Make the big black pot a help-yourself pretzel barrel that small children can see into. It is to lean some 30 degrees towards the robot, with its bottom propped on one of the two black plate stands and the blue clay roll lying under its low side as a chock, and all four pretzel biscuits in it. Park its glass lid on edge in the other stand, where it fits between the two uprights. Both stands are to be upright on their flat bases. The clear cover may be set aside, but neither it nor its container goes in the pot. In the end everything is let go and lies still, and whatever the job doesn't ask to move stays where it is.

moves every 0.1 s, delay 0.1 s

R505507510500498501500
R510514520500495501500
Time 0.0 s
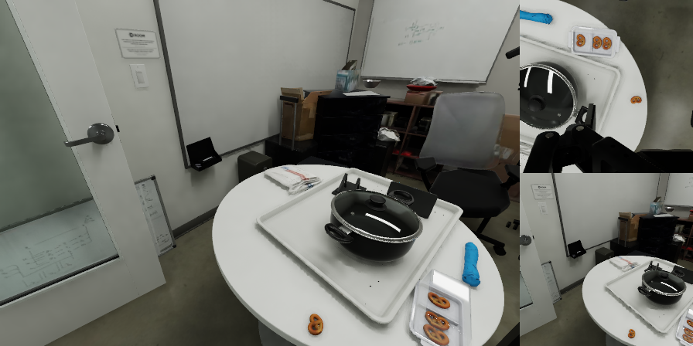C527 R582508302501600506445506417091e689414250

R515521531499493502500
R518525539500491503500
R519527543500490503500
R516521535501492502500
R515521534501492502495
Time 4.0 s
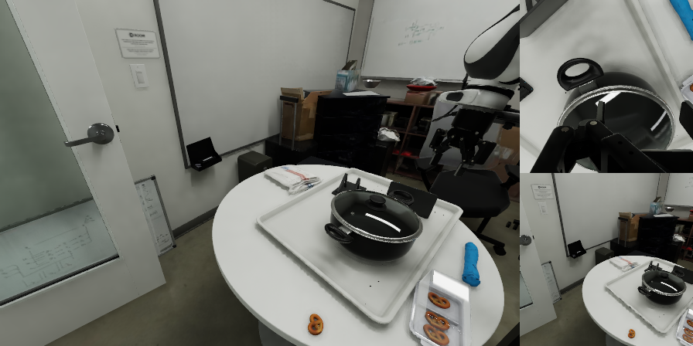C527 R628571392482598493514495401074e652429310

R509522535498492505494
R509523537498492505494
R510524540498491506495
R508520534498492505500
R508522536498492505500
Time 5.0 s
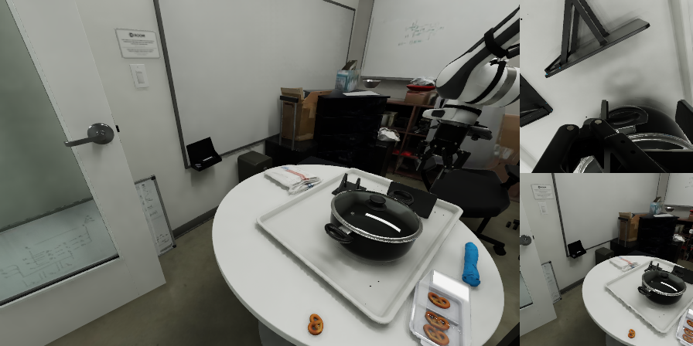C527 R639587415478597487531494405068e654450331

R513525541498490505500
R511521535498491504500
R512522535498491503495
R511521533498491503495
R510520532498491503500
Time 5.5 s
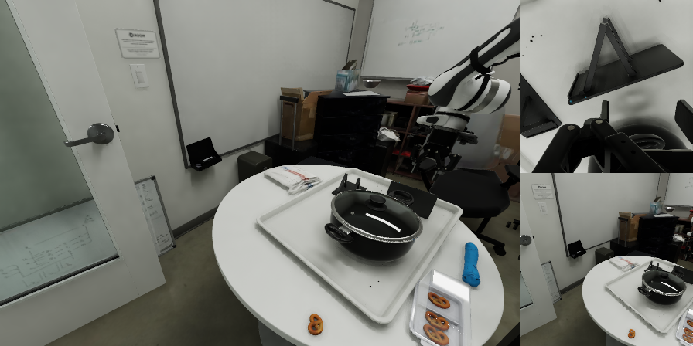C527 R645595427476596483540494409063e658465340

R510518530499492503500
R509516526499493503500
R507513522499494503500
R505510518499495503500
R504508516499495503500
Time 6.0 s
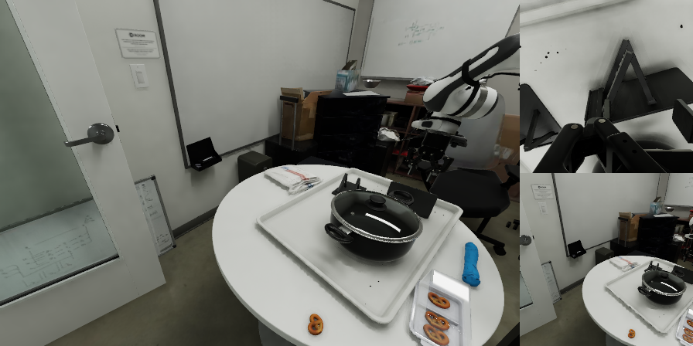C527 R648600434476595481545494411063e662477344

R504507514499496503500
R504506512499496502500
R505505511499496502500
R505505510499496502500
R503503508499497502500
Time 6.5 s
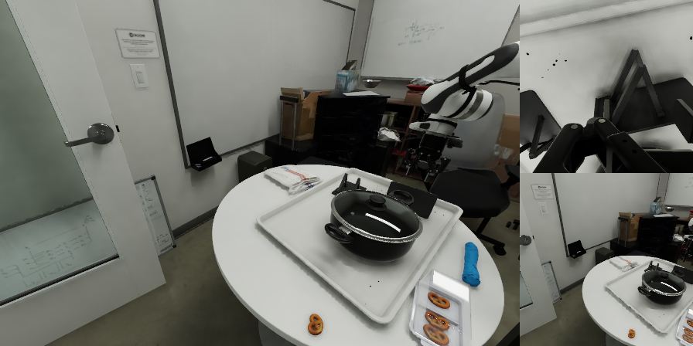C527 R649603438475595480548494412063e664485346

R502502506499497502500
R502501504499498502500
R501500502
R501499501
R501499501
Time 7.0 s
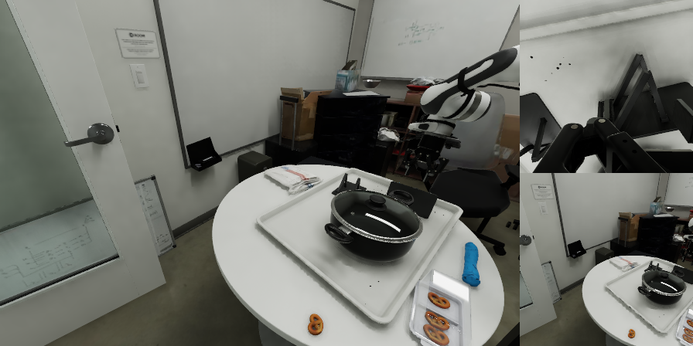C527 R649604439475595480549494413063e665488346

R502499501
hold
hold
hold
hold
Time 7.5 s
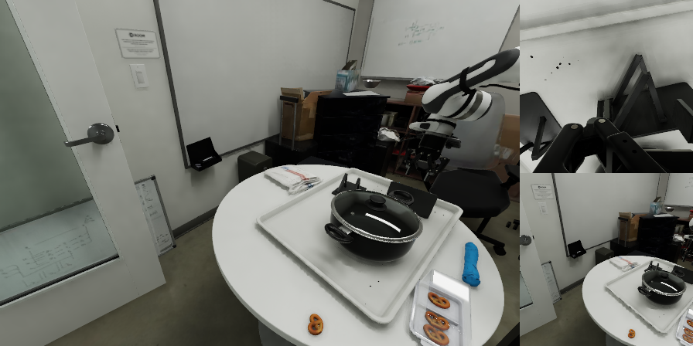C527 R650603440474594479549494413063e667490346

hold
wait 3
R503506495
R506512491
R507513490
R505516491
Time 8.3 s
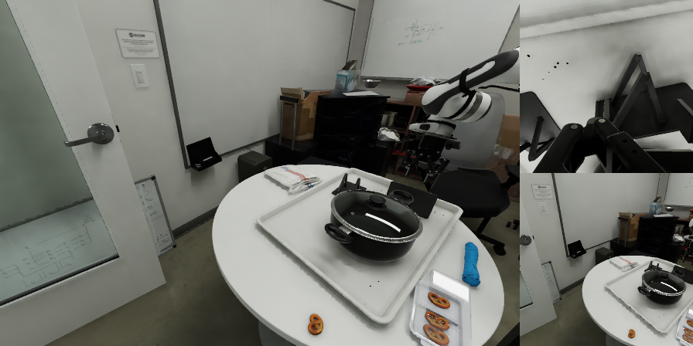C527 R650605439474594478550494414063e667490346

R502516495
R500515498
R499514499
R498513500
R498513500503501499500
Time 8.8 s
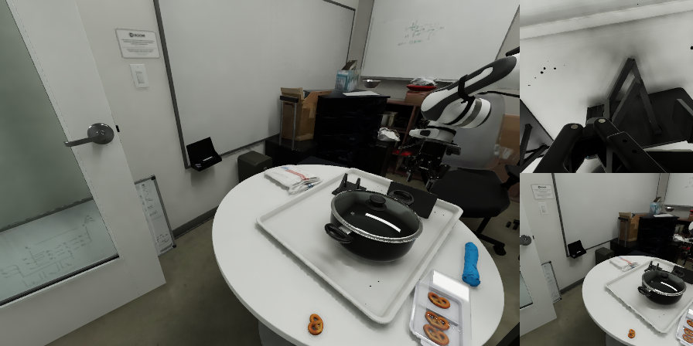C527 R650609436474594477551493414063e666491346

R498512501503501499500
R498511501
R499509501
R499506501
R500504502
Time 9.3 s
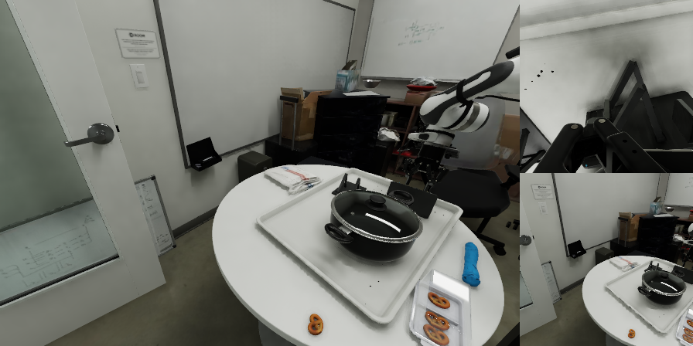C527 R650612435474594477550493414063e666493346

R500503502
R500503502502501499460
R500503502502501499460
R499503501502501500460
R499502500501500500460
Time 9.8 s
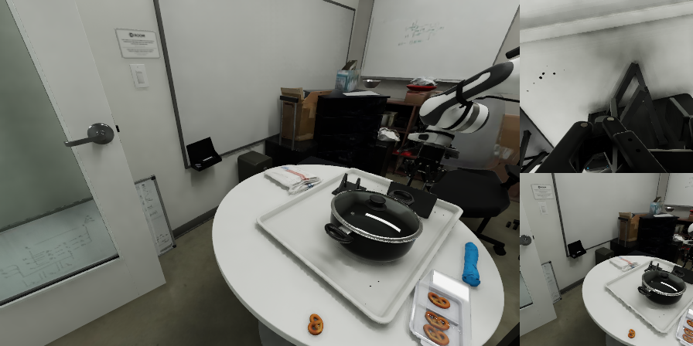C527 R650613436474594478550494414046e666493346

R499500499501500500460
R500498499500500500468
R500498499500500500468
R500498499500500500468
hold
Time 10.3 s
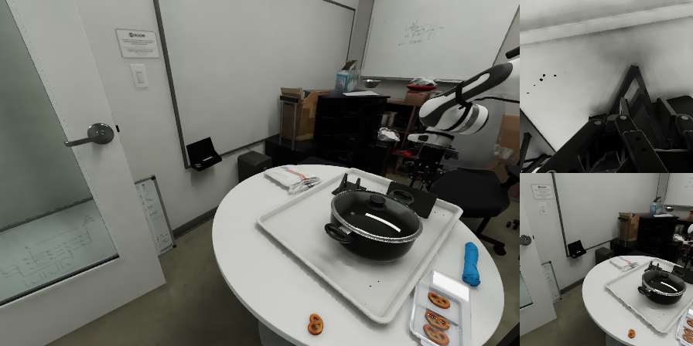C527 R650613436475594479550494414032e666492346

hold
hold
hold
hold
hold
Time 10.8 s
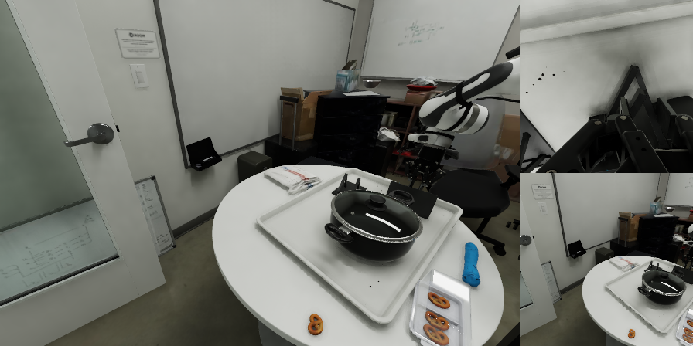C527 R650613436475595479550495414032e666491346

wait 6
R499487501
R498473502
R497469504504502495490
R495470505508503489490
R494477505512504483490
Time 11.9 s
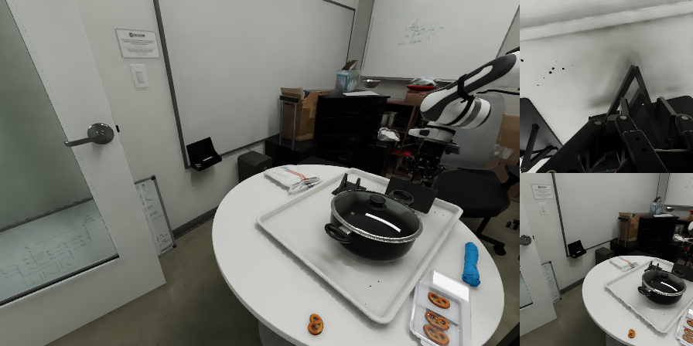C527 R649608438476595482550497413032e664487346

R492484504514505480490
R492488503515505478490
R494490503516506477490
R496490505517506478490
R496489507517506478490
